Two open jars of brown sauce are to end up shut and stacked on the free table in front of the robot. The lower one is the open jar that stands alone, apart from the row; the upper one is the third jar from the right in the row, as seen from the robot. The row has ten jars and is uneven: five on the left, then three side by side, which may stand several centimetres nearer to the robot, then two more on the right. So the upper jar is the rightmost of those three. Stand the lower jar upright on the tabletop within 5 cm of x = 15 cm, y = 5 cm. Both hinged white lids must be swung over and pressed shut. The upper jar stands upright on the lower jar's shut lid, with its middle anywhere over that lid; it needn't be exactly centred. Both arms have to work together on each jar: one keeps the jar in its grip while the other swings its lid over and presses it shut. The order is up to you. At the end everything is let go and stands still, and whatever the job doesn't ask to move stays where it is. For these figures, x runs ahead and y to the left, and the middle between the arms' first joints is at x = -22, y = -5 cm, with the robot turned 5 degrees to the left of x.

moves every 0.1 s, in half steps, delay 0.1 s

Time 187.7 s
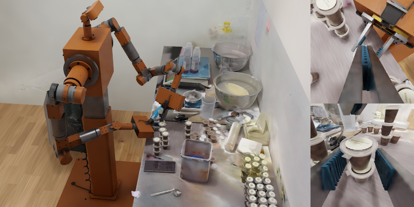C535 R507822645592526531532500405047e378800572 L506807646467583455420500559000e485781730

L518452524
R481488492 L518454522
R462476484 L516458519
R458474482 L509478509
R460476482 L504494502
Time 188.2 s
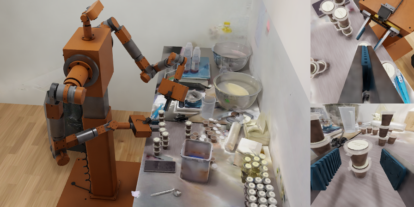C535 R502818643592526531532501405056e374799570 L511796652467583455419500559000e490776732

R477488490
R492498499
hold
hold
L500500500500500500540
L500500500500500500540
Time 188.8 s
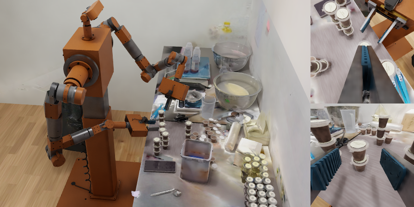C535 R498816641592526531532501405056e370798567 L511795652467583455419500559007e491776732

L500500500500500500540
L500500500500500500536
L500500500500500500524
L500500500500500500512
hold
